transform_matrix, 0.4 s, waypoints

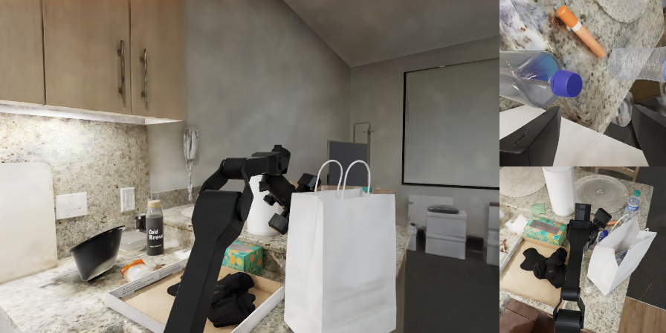R 585 72 251, 72 -25 -65, 56 -35 75, 45. Camera -148 -246 443, 81 58 -6, 58 -81 -1
matrix: 0.411 0.559 0.720 0.585 0.904 -0.350 -0.245 0.072 0.114 0.751 -0.650 0.251; gripper: 0.045

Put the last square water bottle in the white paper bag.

matrix: 0.356 0.625 0.694 0.601 0.934 -0.240 -0.263 0.078 0.002 0.743 -0.670 0.204; gripper: 0.046
